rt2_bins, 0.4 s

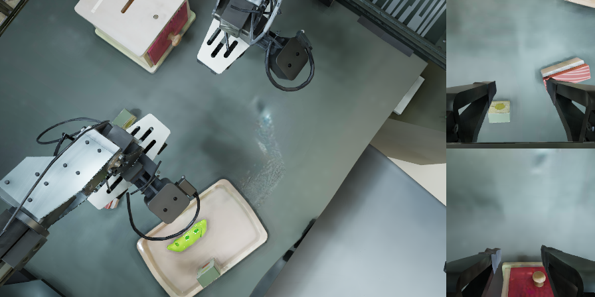R 7 -174 107, 9 0 -100, 1 100 1, 45. L 13 82 95, 0 5 -100, 9 100 5, 55. Camera -127 17 727, 6 -6 -100, -81 -59 -1

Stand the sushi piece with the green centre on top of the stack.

0 128 128 128 128 128 128 68 162 114 124 126 128 132 21
